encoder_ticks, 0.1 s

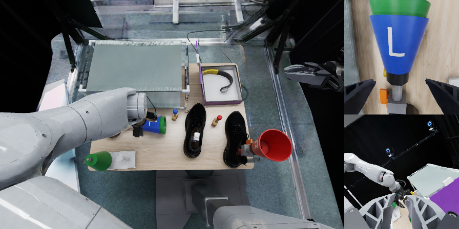R joints -54 -21 47 -98 88 25 56, 409 -123 411, 15 99 -6, 82 -16 -54, 21. L joints 157 37 -112 -99 -34 23 -32, 359 345 94, 4 6 -100, -100 -1 -4, 73. Camera 165 202 792, 32 0 -95, -1 -100 0
1429,1815,2584,933,3049,2331,2685,21,3832,2466,775,922,1661,2313,1679,73

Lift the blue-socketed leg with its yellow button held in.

1429,1815,2584,933,3049,2331,2685,22,3846,2503,769,952,1664,2307,1654,72
